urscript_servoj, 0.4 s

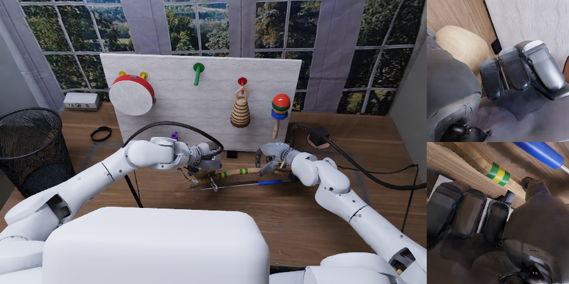R joints -42 -53 -30 -106 -27 -10 25, 577 -190 90, 3 27 -96, -100 5 -1, 15, tips -41 -156 224, -40 -180 224, -17 -149 123, 4 -150 118, 19 -160 112. L joints 13 36 56 -99 89 -37 -22, 594 5 94, 64 31 -70, 46 -89 2, 76, tips -79 117 225, -83 213 223, -34 144 125, -13 145 122, 3 152 114. Camera -144 -37 954, 71 0 -71, 0 -100 0
servoj([-0.7291, -0.9329, -0.5257, -1.8513, -0.4719, -0.1671, 0.4348]) # right
rq_move(215) # right
set_thumb([-0.041, -0.156, 0.224]) # right
set_index([-0.040, -0.180, 0.224]) # right
set_middle([-0.017, -0.149, 0.123]) # right
set_ring([0.004, -0.150, 0.118]) # right
set_little([0.019, -0.160, 0.112]) # right
servoj([0.2298, 0.6290, 0.9704, -1.7295, 1.5535, -0.6391, -0.3919]) # left
rq_move(48) # left
set_thumb([-0.079, 0.117, 0.225]) # left
set_index([-0.083, 0.213, 0.223]) # left
set_middle([-0.034, 0.144, 0.125]) # left
set_ring([-0.013, 0.145, 0.122]) # left
set_little([0.003, 0.152, 0.114]) # left

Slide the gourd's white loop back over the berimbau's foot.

rq_move(255) # right
set_index([-0.039, -0.180, 0.224]) # right
servoj([0.2267, 0.6284, 0.9713, -1.7267, 1.5535, -0.6391, -0.3933]) # left
rq_move(0) # left
set_thumb([-0.083, 0.107, 0.223]) # left
set_index([-0.086, 0.219, 0.221]) # left
set_little([0.003, 0.153, 0.113]) # left
